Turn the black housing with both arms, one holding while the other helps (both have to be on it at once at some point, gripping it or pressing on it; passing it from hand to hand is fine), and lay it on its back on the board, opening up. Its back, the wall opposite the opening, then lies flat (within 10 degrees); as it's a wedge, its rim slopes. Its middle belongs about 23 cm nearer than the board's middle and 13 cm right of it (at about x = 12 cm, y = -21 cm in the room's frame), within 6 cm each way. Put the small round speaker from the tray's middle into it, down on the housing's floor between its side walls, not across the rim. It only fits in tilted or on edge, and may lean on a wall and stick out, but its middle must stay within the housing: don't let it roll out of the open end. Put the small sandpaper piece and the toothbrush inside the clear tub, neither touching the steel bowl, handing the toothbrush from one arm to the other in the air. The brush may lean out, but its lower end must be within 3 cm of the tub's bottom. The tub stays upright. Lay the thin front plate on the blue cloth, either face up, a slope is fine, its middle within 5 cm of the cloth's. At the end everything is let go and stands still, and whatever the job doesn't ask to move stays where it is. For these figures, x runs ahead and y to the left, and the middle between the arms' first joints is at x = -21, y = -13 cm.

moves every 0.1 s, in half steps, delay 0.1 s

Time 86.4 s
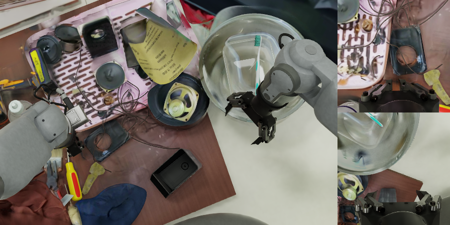C575 R538808326474595484565505424088e618722273 L437844325506599509553505416013e416699264

hold
hold
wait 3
L500502500
hold
hold
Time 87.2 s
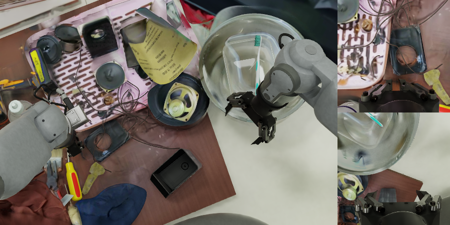C575 R538808326474595484565505424088e618722273 L437844325506599510553505415013e416699264

hold
L500514500
L502518501
L501516496
L500500500
L500500500
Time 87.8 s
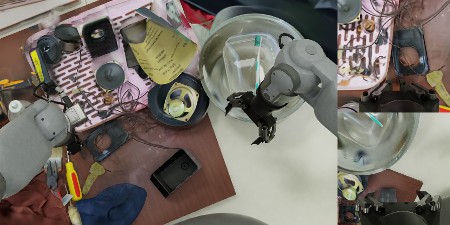C575 R538808326474595484565505424088e618722273 L437844326506599510554505416013e417700264

L499504496
L499504496
L497502497
L497502497
L498502491
L502502486
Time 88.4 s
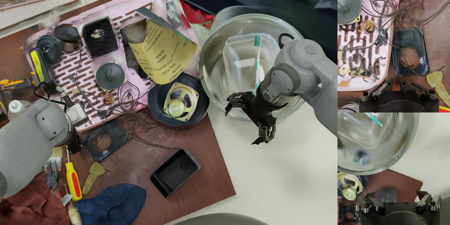C575 R538808326474595484565505424088e618722273 L437844326506599510554505416013e417700264

L502502486
L500500500
L500500500
hold
hold
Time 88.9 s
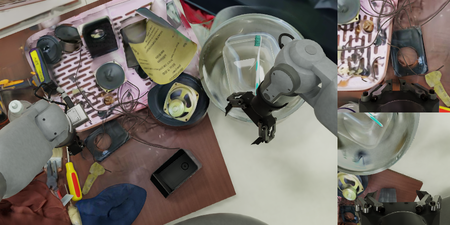C575 R538808326474595484565505424088e618722273 L437844325506599510554505416013e417699264

hold
L499498496
L500496494
L502496492
L503498490
L505500489
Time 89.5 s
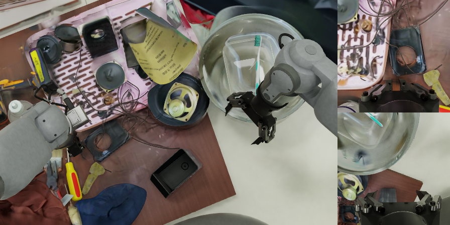C575 R538808326474595484565505424088e618722273 L437844324506599510553505416013e416699264

L505500491
L504502495
hold
L500502500
L500504500
L499504502
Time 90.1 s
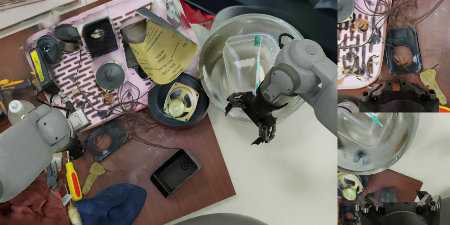C575 R538808326474595484565505424088e618722273 L438844322506599509553505416013e415698263

L500500500
L500500500
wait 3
L510498501
L518496503498498499500
L529496502
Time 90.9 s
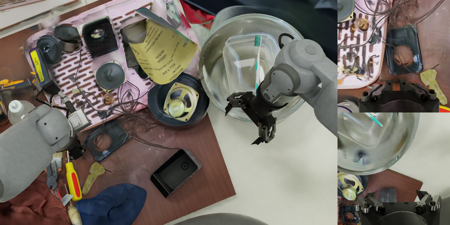C575 R538808326474595484565505424088e618722273 L438844323505599509554505416013e416699264

L535498502
L535500500
L540500497
L541500495
L541500495
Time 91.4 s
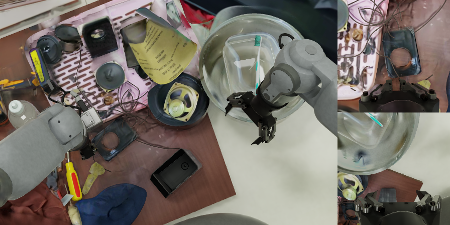C575 R538808326474595484565505424088e618722273 L445844323505599509554505416013e417699265

L525482499
L508462500
L518468509501490498540
L538488511499480496540
L550500506498482493540
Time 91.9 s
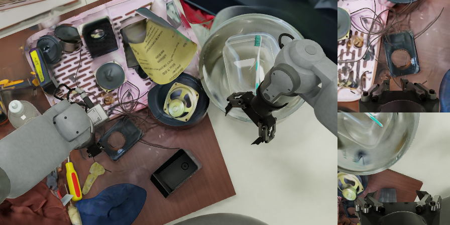C575 R538808326474595484565505424088e618722273 L451839323506599509559504419033e416697265

L526500505501490498540
L512498508502490501536
L520498504499490498523
L524500503499490496509
L519500506501492498500
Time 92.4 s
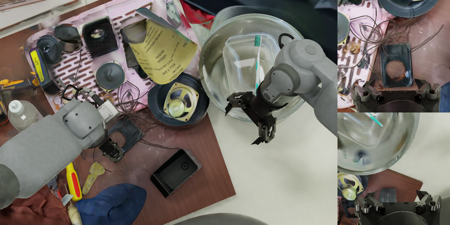C575 R538808326474595484565505424088e618722273 L457839324507599509567502426089e418699265

L515500504501492498500e513492512
L517498505501492498500e515488515
L508498509500494500500
L507500504
L503500503
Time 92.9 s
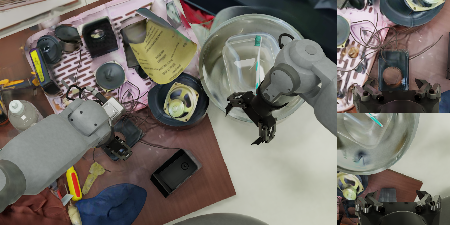C575 R538808326474595484565505424088e618722273 L461839325509599509572500430089e421699267

hold
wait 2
L503506505500502500500
L502516507500504500500
L502520509502506501500
L495524503
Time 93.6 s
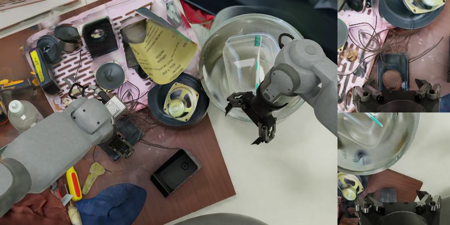C575 R538808326474595484565505424088e618722273 L462841326509599509571500429089e423700267

L496524501
L496522499
L498514501
L498510501
L498508499
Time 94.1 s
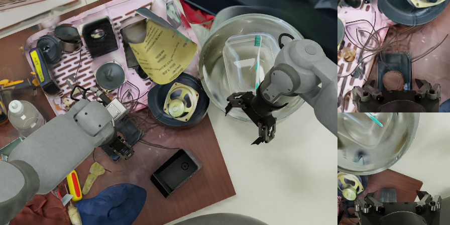C575 R538808326474595484565505424088e618722273 L462845327509599510570501429089e426704267

L497510497
L498508493
L498506491
L498500491498500501495
L498498491498500501495
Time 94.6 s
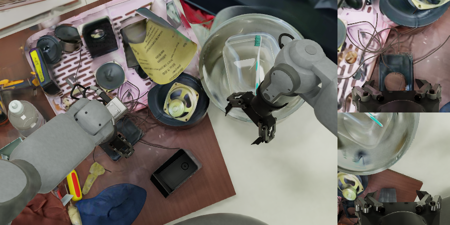C575 R538808326474595484565505424088e618722273 L462845328509599510570501429090e427704267

L498498491498500499489
L500498494500502500491
L499500496500502500471
L502502494500500500475
L502502494500500500479
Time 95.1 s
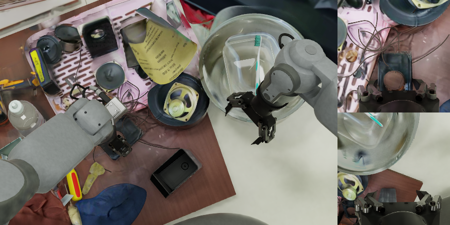C575 R538808326474595484565505424088e618722273 L462845327509599510570501429077e426703268

L502502494498500499479e505494506
L502502494498502499479e507494506
L502504494
L502504494
L501504496
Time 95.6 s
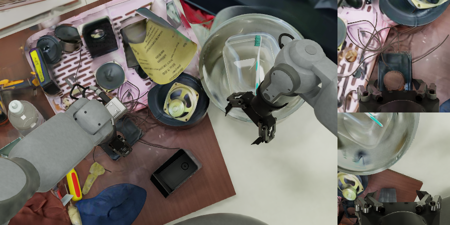C575 R538808326474595484565505424088e618722273 L462845327509599509570500429077e426702268

L501504496
L500500500
hold
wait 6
L505484474
L511468447
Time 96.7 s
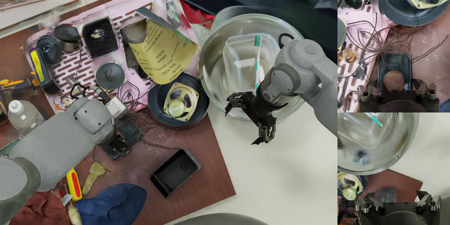C575 R538808326474595484565505424088e618722273 L462844327508599509570501428077e425702268

L511458432
L512458431
L502460434
L506472456
L507480454501508498490e484462504
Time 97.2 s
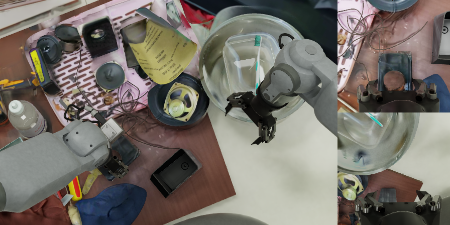C575 R538808326474595484565505424088e618722273 L460836312508599509570501428077e412694263

L502482442501514498490e484454506
L491482424500516500490
L496488449500510500490
L502496449498516499490e496476505
L501500446500524500490e503474511
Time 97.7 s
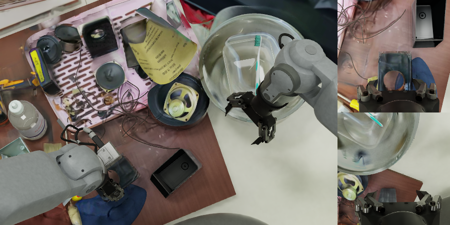C575 R538808326474595484565505424088e618722273 L460833299510599508562501422077e407687262

L496504434500524500490
L502502459500514500490
L500506471500510500490
L500508477500512500490
L498510470500512500490e508494509
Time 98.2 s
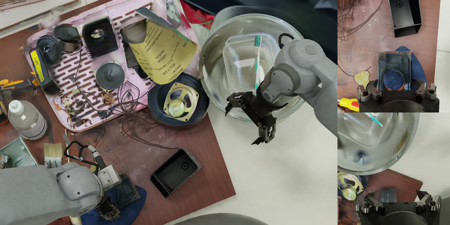C575 R538808326474595484565505424088e618722273 L459834288511599507549501413077e407684263

L503508474501510498490e510494509
L501504482500508500490
L500506492
L502510499
L502514501
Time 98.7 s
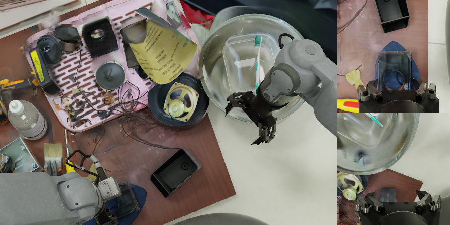C575 R538808326474595484565505424088e618722273 L460836283511599506543500410077e408684264

L499516502
L499512504
L499506504
hold
hold
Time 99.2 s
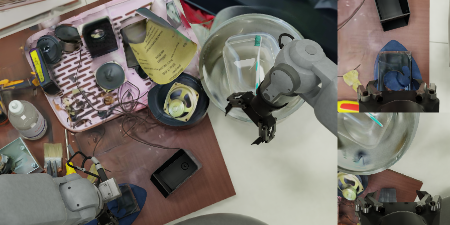C575 R538808326474595484565505424088e618722273 L459839283511599506543501410077e409686264

hold
L502500501500500500514
L502500501500500500512
L499500502500500500510
hold
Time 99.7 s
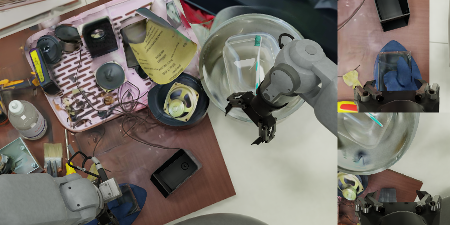C575 R538808326474595484565505424088e618722273 L459839283511599506543500410086e409685264

hold
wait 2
L501456511502496499509
L501412519506490495509
L501426546513480491507
L505462556518472489500
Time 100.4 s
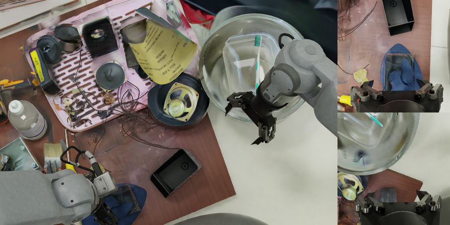C575 R538808326474595484565505424088e618722273 L458829287513599510548503412095e405680262

L501484563518468489500
L500486565518468487500
L498488572520468487500
L492490571520468489500
L495490569518468489500e481538465
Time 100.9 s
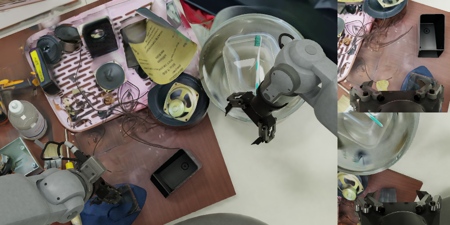C575 R538808326474595484565505424088e618722273 L458824303518593531571510430096e398682255

L494488571518468489500e483542464
L493488573520466489500
L494488571520466489500
L493490569518468489500
L492490571518468489500
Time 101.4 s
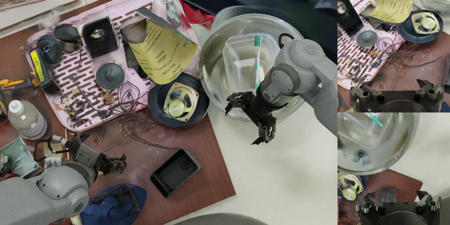C575 R538808326474595484565505424088e618722273 L458822321515585551589511455096e396692249

L492488572520468489500
L495490569520468489500e515550484
L493490569518468489500e519554485
L495490569518468487500
L491496574518468489500
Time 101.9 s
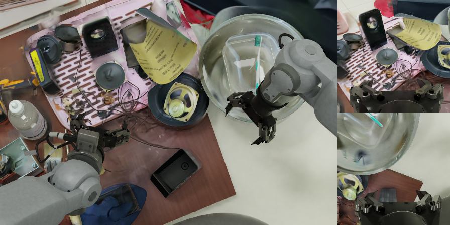C575 R538808326474595484565505424088e618722273 L457819339507573568598506484096e400703246

L491508568515472492500
L491510552512480495500
L489520537505488497500
L490530526502494499500
L493528525e525528499
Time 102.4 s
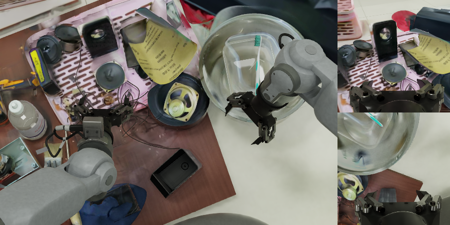C575 R538808326474595484565505424088e618722273 L456822352499566575600501501096e409712249

L491524516
L492518514
L496514513
L497514510
L495514509
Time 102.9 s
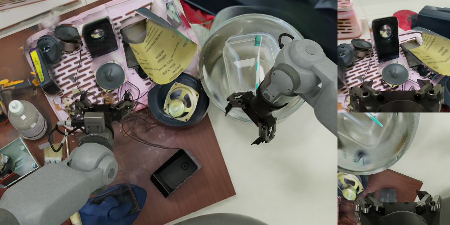C575 R538808326474595484565505424088e618722273 L456827356498565576600501502096e414716249

L495512509500496500500
L497512510
L498508506
L497502503
hold
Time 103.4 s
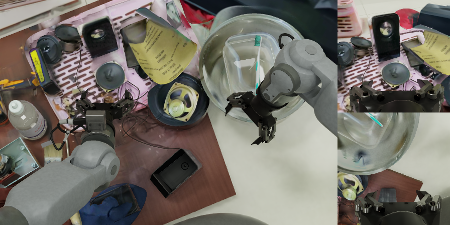C575 R538808326474595484565505424088e618722273 L455829358497565576600501503096e418718250

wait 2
L503518511
L507538521
L502542523
L491534524
L487526530
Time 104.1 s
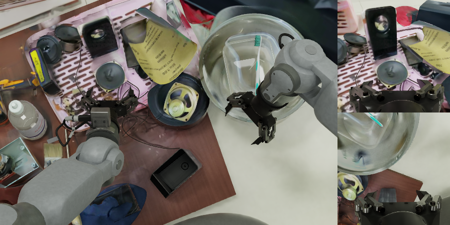C575 R538808326474595484565505424088e618722273 L458835362498565576600500503096e425722252

L490526528
L489516516499498502464e526516497
L487506502499498502464e507510492
L492502498500498500473
L494502498500500500477
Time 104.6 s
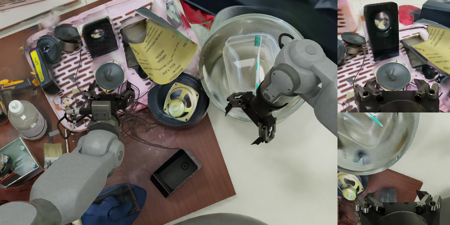C575 R538808326474595484565505424088e618722273 L457839366497565576600500503084e431725253

L497502497500500500477
L497502497500500500477
L497502497
L499502498
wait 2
L503458490
L507412481
L536396462
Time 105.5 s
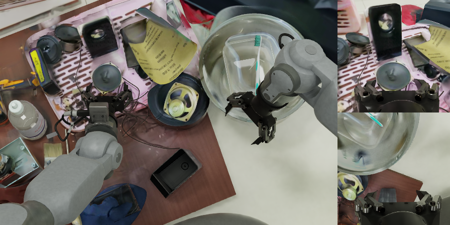C575 R538808326474595484565505424088e618722273 L454835364495565576600502505084e427723251

L570410437499504496490
L576442426489502488490e450488465
L561456439484498485490e464496467
L544462450485494487490
L544474448480492484490
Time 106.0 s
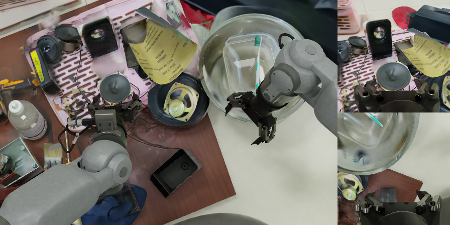C575 R538808326474595484565505424088e618722273 L464818350497571570600497507084e411717245

L545480446475490480490
L541478452473488480490
L539480453472488481490
L537482452472488481490e498510487
L537482452471488479490e501514484
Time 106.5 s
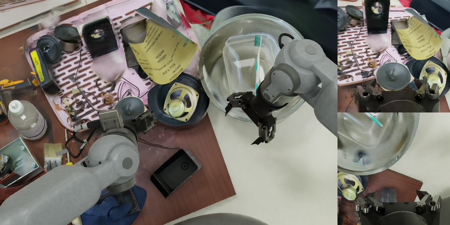C575 R538808326474595484565505424088e618722273 L474815335504587550597484521084e408716243

L538486448471488479490
L535484450472488481490
L536486448472488481490
L535486450471488479490
L533486449470488481490
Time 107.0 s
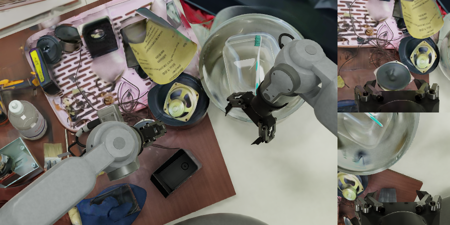C575 R538808326474595484565505424088e618722273 L483812321516595525589475537084e408718241

L531486451472486481490e510518488
L533488449470486481490e513522485
L536490448470488481490
L532490453472488481490
L530494454474488482490
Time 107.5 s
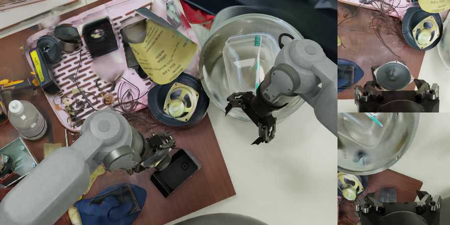C575 R538808326474595484565505424088e618722273 L492809307532595501579473555084e410722238

L519496472482492489490
L512512489491496495490
L511524499495498496490e524524495
L511528497e528528491
L509522498496498499490
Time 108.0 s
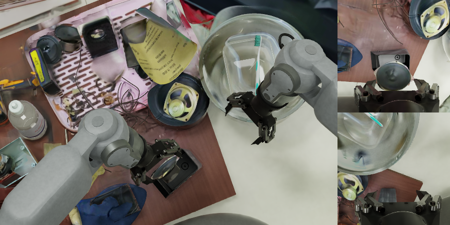C575 R538808326474595484565505424088e618722273 L496812302539592492574474562084e413725237

L508514500496498499490
L506512502
L506514500497500497490
L506514500
L506514500
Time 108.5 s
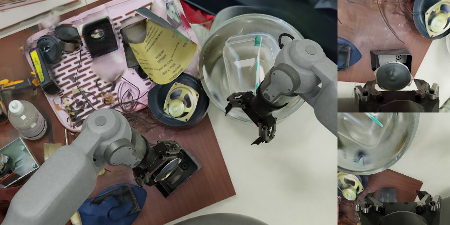C575 R538808326474595484565505424088e618722273 L497816301540591490573474563084e416727237

L504510499e512512495
L505504497e510510495
hold
L501498502
hold
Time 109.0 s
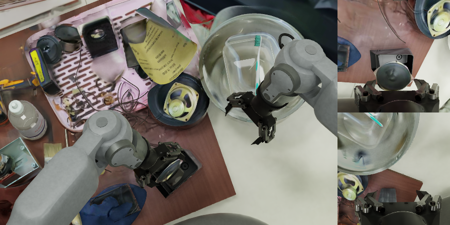C575 R538808326474595484565505424088e618722273 L498817301541591490573474563084e418729236

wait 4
L501504502
L501510504
L503512505
L503514503
L504516501
L504514499
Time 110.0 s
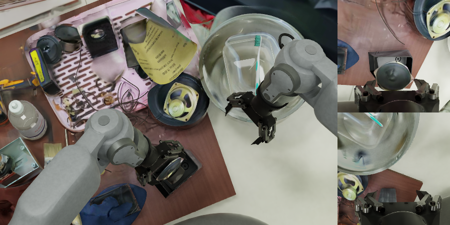C575 R538808326474595484565505424088e618722273 L499819303541591490573474563084e419729237

L504516499
L504516499
L503516497
L502514499
L506516500
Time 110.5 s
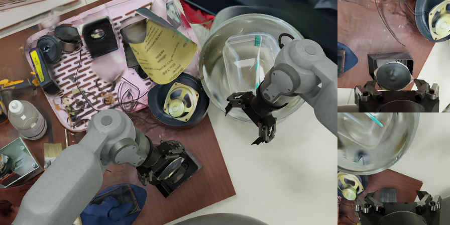C575 R538808326474595484565505424088e618722273 L499823303541591490573474563084e421730238

L504514499
L505516497
L504516499
L504514499
L504514499
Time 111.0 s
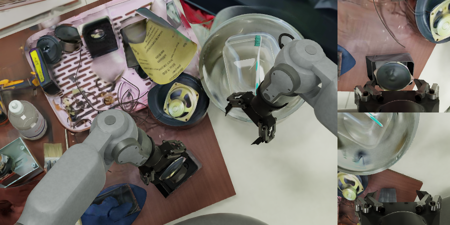C575 R538808326474595484565505424088e618722273 L500826304541591490573474563084e423731239

L504516499
L504516499
L502516499
L504516499
L503512497e499492510
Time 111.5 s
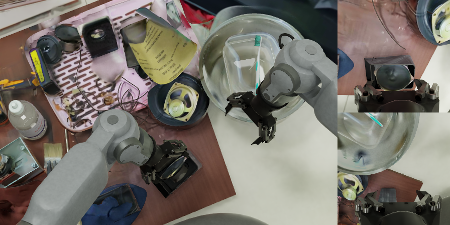C575 R538808326474595484565505424088e618722273 L501829305541591490573474563084e425731240

L503510497e497490512
L498510501
L500514500
L504514499
L502512499
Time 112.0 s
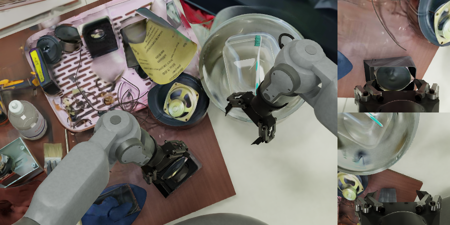C575 R538808326474595484565505424088e618722273 L501831305541591490573474563084e425730241

L502514499
L502514499
L503514497498502499490e504494514
L501510496e501492511
L500500500500500500490
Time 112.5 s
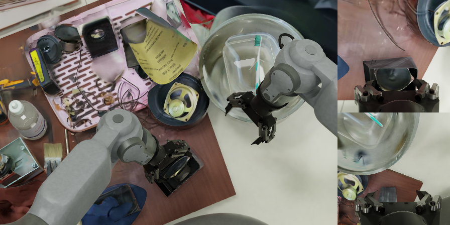C575 R538808326474595484565505424088e618722273 L503833306542590489573474563084e427730243

L500500500
hold
hold
hold
L501502498500500500514
L501502498500500500511
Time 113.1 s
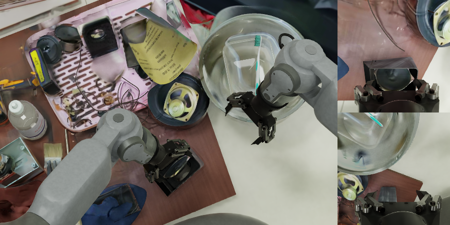C575 R538808326474595484565505424088e618722273 L503833306542590489573474563085e427730244

L501500498500500500509
hold
hold
hold
hold
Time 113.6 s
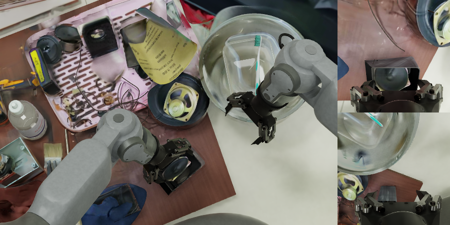C575 R538808326474595484565505424088e618722273 L503833306542590490573474563094e426729243

L495474494
L488446490
L485430496
L488428499
L472438511503500503500
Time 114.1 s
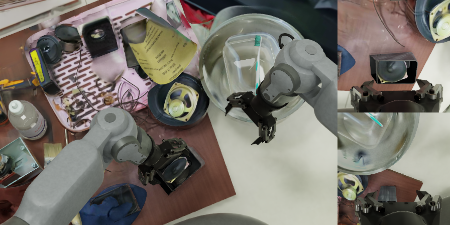C575 R538808326474595484565505424088e618722273 L500822304541590489573474563094e420727241

L455448525507500506500e475492485
L457460527507500506500e484498485
L457472527507498504500
L447480533508498507500
L436480542508498509500
